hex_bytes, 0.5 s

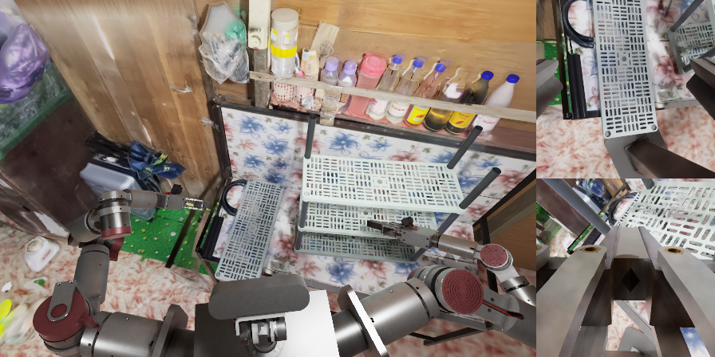R 339 973 462, -68 52 52, 73 52 44, 0. L -269 930 531, 38 82 42, 91 -25 -33, 83. Camera 1407, -2 83 56, 100 2 0

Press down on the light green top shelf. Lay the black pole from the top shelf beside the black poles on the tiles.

B9D4987B098F7194F5FFFC98D218BD638ADC9DF000
